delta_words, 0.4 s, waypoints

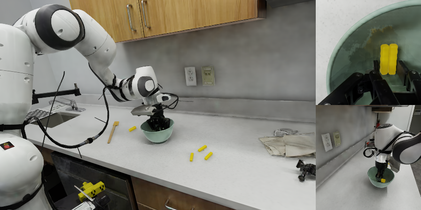R -46 445 853, 10 99 -9, -76 13 63, 34. Camera 473, -5 31 95, 99 15 0

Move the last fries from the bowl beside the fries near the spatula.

R left 3 near 2 tipaway 1 tipleft 1 close 1
